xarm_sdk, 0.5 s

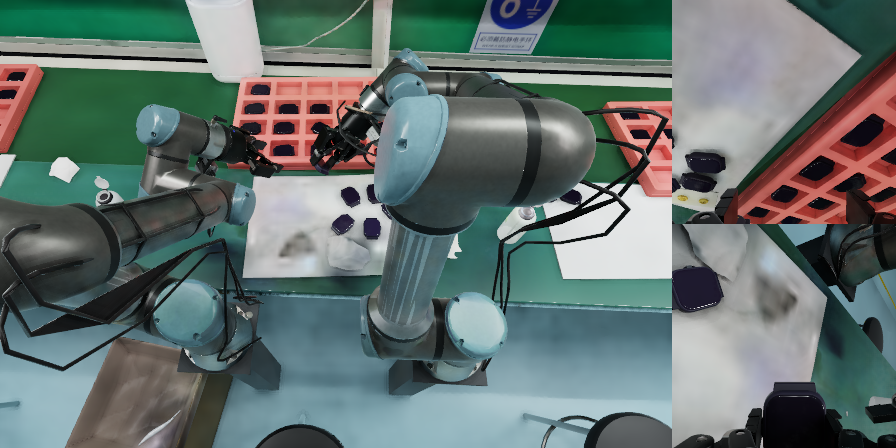R 403 47 134, -37 64 -67, -26 62 74, 46. L 403 167 151, 38 -54 -76, 81 58 -1, 77. Camera -185 -14 930, 47 2 -88, 4 -100 0
right.set_servo_cartesian([402.6, 47.0, 133.8, 132.3, -3.6, -152.9])
right.set_gripper_position(450)
left.set_servo_cartesian([403.0, 167.3, 150.7, -179.3, 40.9, 126.0])
left.set_gripper_position(751)

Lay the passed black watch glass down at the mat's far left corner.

right.set_servo_cartesian([425.4, 35.6, 184.7, 103.1, -2.4, -148.3])
right.set_gripper_position(61)
left.set_servo_cartesian([405.6, 114.6, 196.9, -179.2, 65.6, 125.4])
